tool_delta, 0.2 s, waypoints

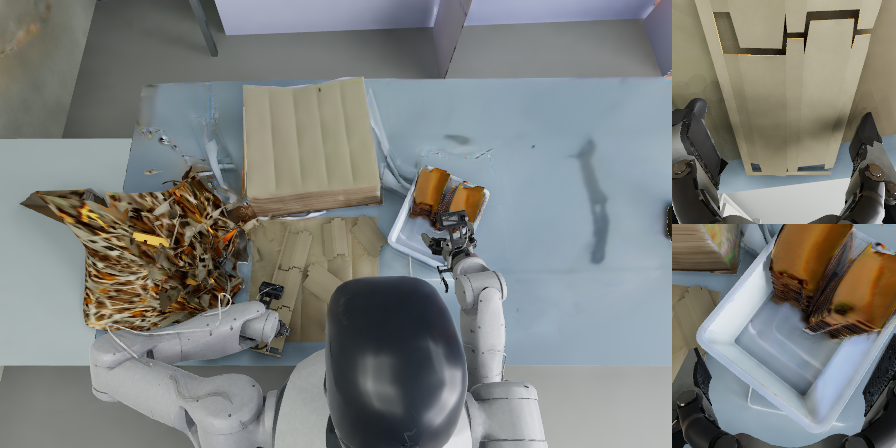R 291 1126 384, -14 59 80, 98 -1 18, 121. L -208 1326 143, 1 100 7, 97 1 -24, 99. Camera 1338, -1 94 34, 100 1 0

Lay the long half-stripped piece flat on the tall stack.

L499501503500500500499
